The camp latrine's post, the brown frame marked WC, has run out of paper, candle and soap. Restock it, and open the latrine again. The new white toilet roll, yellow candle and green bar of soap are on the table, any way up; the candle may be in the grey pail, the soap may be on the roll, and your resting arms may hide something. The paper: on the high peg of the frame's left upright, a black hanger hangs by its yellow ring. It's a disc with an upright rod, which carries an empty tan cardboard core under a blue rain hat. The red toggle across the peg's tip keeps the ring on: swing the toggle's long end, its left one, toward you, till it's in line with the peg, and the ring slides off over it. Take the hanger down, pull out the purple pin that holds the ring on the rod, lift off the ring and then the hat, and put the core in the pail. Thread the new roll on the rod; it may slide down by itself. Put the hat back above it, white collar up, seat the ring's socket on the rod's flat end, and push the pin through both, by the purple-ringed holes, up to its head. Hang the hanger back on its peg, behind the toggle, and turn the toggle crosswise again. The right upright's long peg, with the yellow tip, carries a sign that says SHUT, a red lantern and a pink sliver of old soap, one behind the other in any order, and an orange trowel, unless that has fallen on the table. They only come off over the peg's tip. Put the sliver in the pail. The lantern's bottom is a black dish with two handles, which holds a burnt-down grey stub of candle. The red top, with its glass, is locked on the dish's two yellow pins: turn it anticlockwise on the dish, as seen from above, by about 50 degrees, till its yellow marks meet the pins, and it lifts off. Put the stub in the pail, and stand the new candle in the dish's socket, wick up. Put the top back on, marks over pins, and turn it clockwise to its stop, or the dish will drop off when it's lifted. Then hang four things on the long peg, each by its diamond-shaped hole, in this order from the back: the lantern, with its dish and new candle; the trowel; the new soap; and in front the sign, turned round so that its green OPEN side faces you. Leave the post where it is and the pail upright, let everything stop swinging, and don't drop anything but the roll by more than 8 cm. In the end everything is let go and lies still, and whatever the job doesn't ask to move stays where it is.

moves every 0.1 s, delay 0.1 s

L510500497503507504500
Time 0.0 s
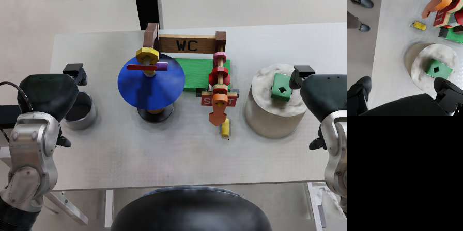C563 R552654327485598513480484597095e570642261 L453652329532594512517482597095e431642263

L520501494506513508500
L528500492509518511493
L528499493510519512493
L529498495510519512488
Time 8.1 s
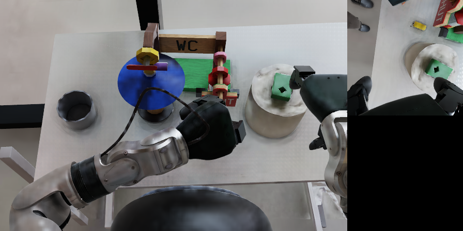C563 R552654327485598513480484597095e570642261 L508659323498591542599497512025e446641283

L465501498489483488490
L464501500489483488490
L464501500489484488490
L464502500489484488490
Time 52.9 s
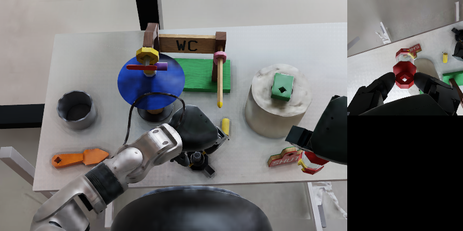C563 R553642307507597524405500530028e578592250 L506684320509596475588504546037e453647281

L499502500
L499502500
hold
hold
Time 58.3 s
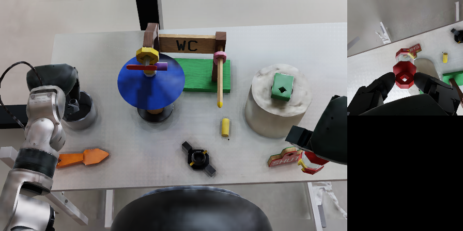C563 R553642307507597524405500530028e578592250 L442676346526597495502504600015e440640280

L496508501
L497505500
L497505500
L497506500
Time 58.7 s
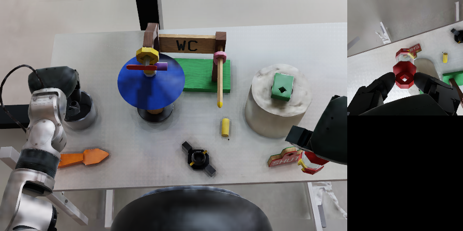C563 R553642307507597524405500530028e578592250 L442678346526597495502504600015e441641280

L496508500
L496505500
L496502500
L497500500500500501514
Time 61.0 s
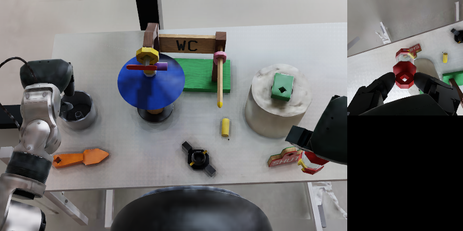C563 R553642307507597524405500530028e578592250 L441668344519598501503498600018e437640276

L503450478519501515507
L510453483519501515509
L515456487520501515508
L527461493520504511510
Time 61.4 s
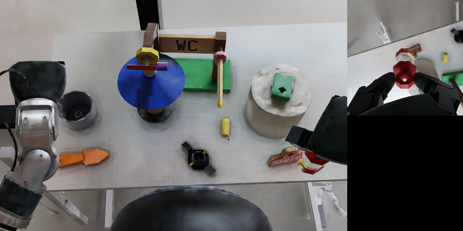C563 R553642307507597524405500530028e578592250 L442652337502597523508477597021e432640269

L535463497520506509509
L538470500517507505510
L537476500514508504508
L535481500511508502507
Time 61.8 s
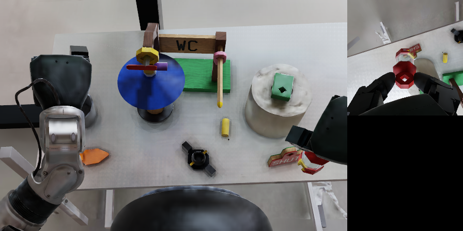C563 R553642307507597524405500530028e578592250 L455639336497590544519457588026e434641271

L536484499508509502508
L538487498506510502507
L533491498505509503506
L533493497503509504508
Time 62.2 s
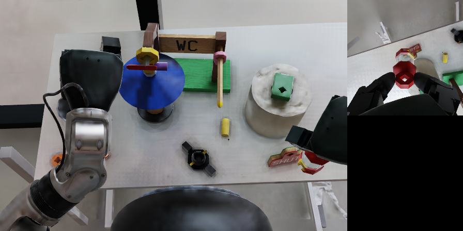C563 R553642307507597524405500530028e578592250 L468633336501584554530448580029e439642276

L535493496502510506507
L535494496501510506507
L536497496499510509508
L538500496498511512507
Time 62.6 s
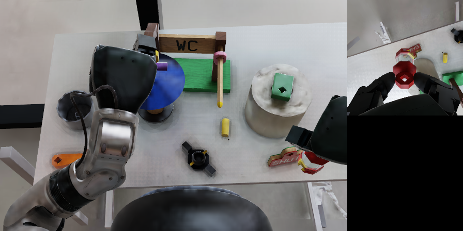C563 R553642307507597524405500530028e578592250 L481630335503583556542448574032e444642281

L530502497498509511507
L526506499497509513508e507488514
L525507501496510516507e506484516
L525512504495512519508
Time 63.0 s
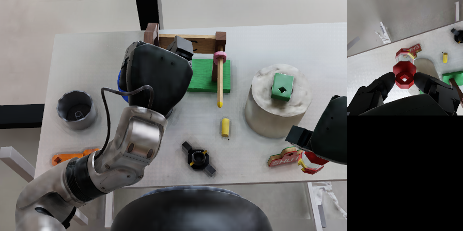C563 R553642307507597524405500530028e578592250 L491629335498583556558455568034e449639287

L521517506494512519508
L517517510496514518507
L514516513497515517506
L513518515498517515505
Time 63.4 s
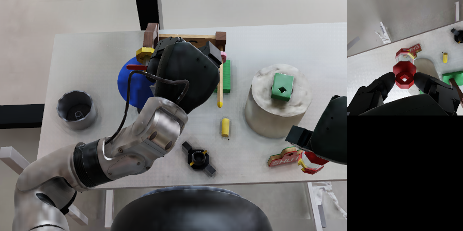C563 R553642307507597524405500530028e578592250 L499632337488583555577473558037e450634291

L513519516499519513505
L513519517500520510505
L513518517501521509505
L514517517503521507505
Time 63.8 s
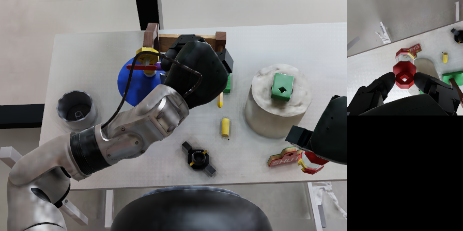C563 R553642307507597524405500530028e578592250 L503638342488580559592486537037e449630292

L515517517504521507505
L519515516505520507505
L522513516506519508505
L521512514506514508505
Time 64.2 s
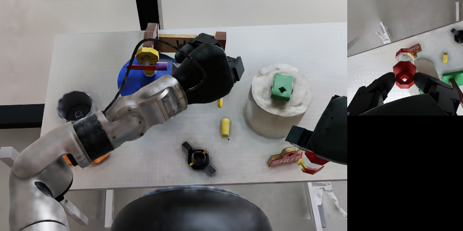C563 R553642307507597524405500530028e578592250 L510644348498575566599493511037e451628294

L517511512505509507505
L514509509504505505505
L509505507503503503505
L504504508502501502505
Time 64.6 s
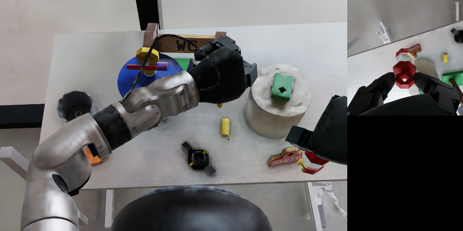C563 R553642307507597524405500530028e578592250 L516648351501571570600501498038e457627296

L501503508501500500505
L501503508501499499505
L500503508500499499505
L500503509500499499505
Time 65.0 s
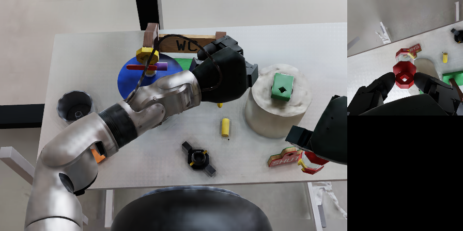C563 R553642307507597524405500530028e578592250 L517650353500570571600503497038e460627297

L500503509500499499505
L501502507500500499505
L500499504501500499505
L500497502501499499505
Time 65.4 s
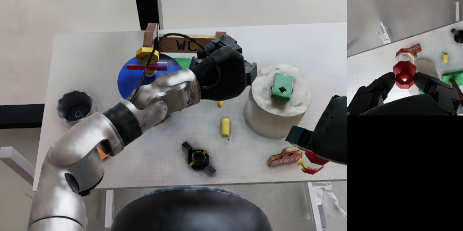C563 R553642307507597524405500530028e578592250 L517652355500571571600503497038e462628297

L501497501500499499505
L501497502500499499505
L501498502500500499505
L501498501
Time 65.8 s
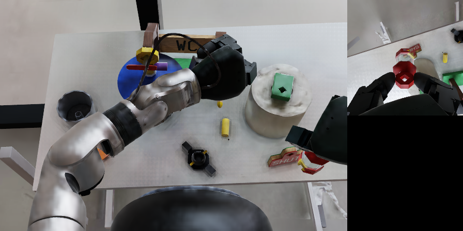C563 R553642307507597524405500530028e578592250 L517652355500570571600503497038e462628297

L501498500
L501498500
L501498500
hold
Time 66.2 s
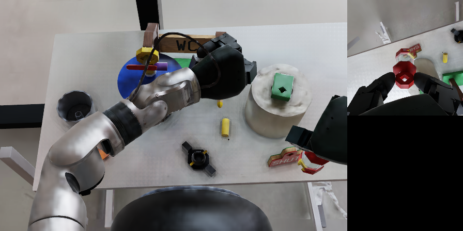C563 R553642307507597524405500530028e578592250 L517652355500570572600502497038e462627297

hold
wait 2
L500504503
L499508506
L497509508
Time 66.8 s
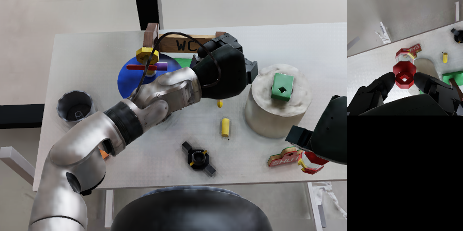C563 R553642307507597524405500530028e578592250 L518652355501570571600502497038e463627297

L496507506
L498506505
L499506506
L498507507
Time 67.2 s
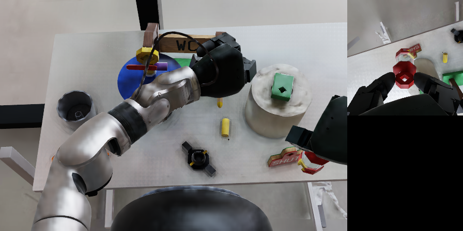C563 R553642307507597524405500530028e578592250 L517654357502571571600501497038e465628297

L497506506
L497505505
L498505504
L498504503
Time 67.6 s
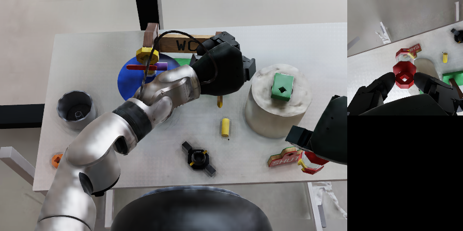C563 R553642307507597524405500530028e578592250 L517656359502571571600500497038e468628297

L498503502
L498502501
hold
hold
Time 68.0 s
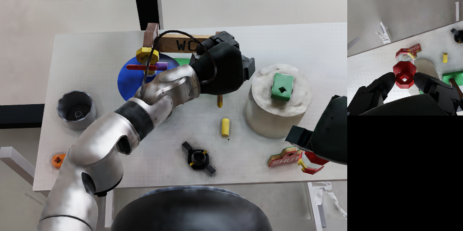C563 R553642307507597524405500530028e578592250 L517656359501571571600500498038e469628297

hold
L499501500500500501460
L499500500500500501460
L500500500500500501475
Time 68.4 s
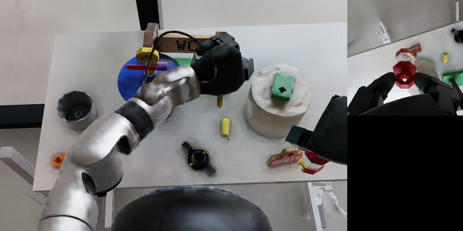C563 R553642307507597524405500530028e578592250 L517656359501570571600501497026e468628297

L500500500500500500481
L500501500500500500481
L500500500500500500481
L500500500
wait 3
L500500496
L500500493
L501500489
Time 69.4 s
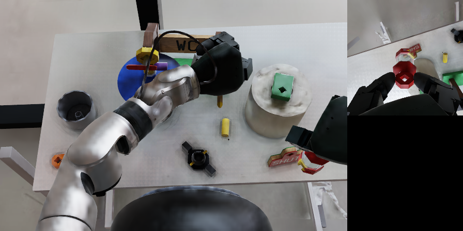C563 R553642307507597524405500530028e578592250 L517656359500570571600502498023e467628297

L501500488
L500500484
L500500481
L501500478
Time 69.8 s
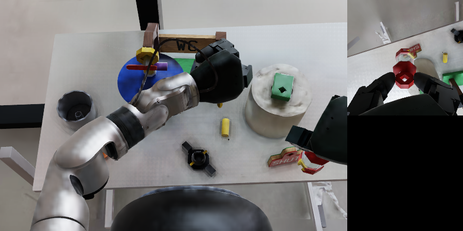C563 R553642307507597524405500530028e578592250 L516656355500570572600502498023e462630296

L501500478
L501500478
L501499479
L500499479
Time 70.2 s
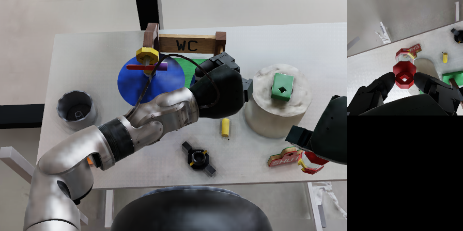C563 R553642307507597524405500530028e578592250 L516656346500570571600503497023e456632294

L500499479
L500499479
L500499479
L500499479
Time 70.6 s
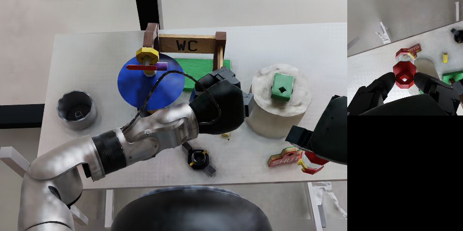C563 R553642307507597524405500530028e578592250 L516656340500570571600503497023e453633292

L500499479
L500498479
L500498479
L500498479
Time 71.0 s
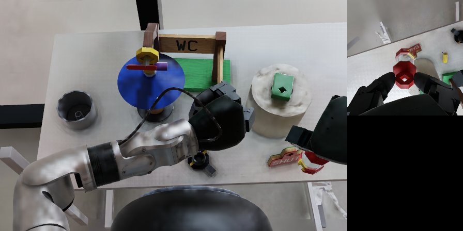C563 R553642307507597524405500530028e578592250 L515656333500570571600503497023e450634290

L500498479500500498490
L487500482497495497490e487499494
L474502486494490496490e480497490
L465506491493488496490
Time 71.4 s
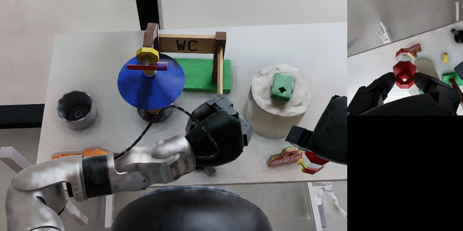C563 R553642307507597524405500530028e578592250 L512656327497571571600503501023e446635288

L465507494493490496490
L463506498494491497490
L463505499495491497490
L464504500495491496490
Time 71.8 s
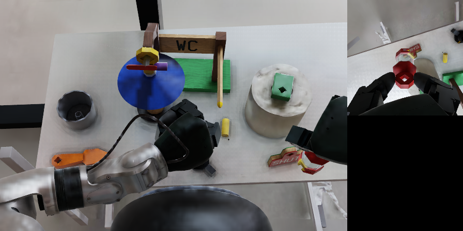C563 R553642307507597524405500530028e578592250 L498659326489576564599503514023e437633283

L469504500496493496490
L468504500496492496490
L466505500496491496490
L473503500497493497490
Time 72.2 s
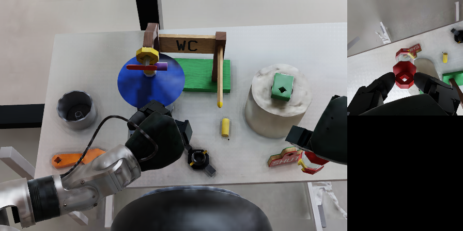C563 R553642307507597524405500530028e578592250 L485662326484579559597502524023e430630277

L473503500497493497490
L468504500496492497490
L470504500496492497490
L470504502496491497490
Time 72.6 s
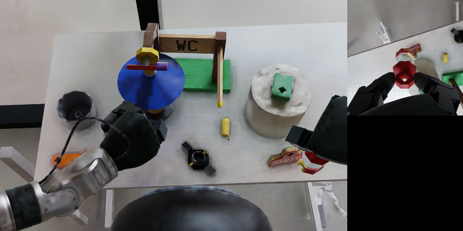C563 R553642307507597524405500530028e578592250 L474663326480581555594501533023e426627272

L465506504496489497490
L470506504497490498490
L470505508497490498490
L467505513497489498490
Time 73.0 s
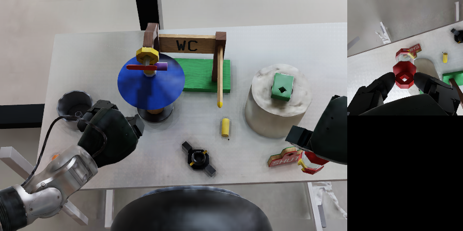C563 R553642307507597524405500530028e578592250 L464665328476584549591501542023e424624269

L470505511497490499490
L471505515497490499490
L470503521497490499490
L473503520497491499490
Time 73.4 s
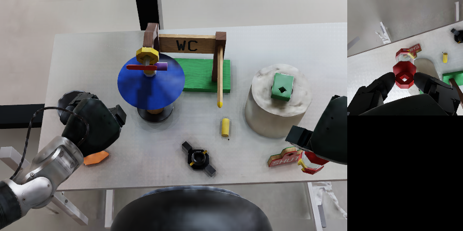C563 R553642307507597524405500530028e578592250 L454666333472585544585501552023e424623269

L475504522497490498490
L475504526496488497490
L477503525497488497490
L478508520496488498490
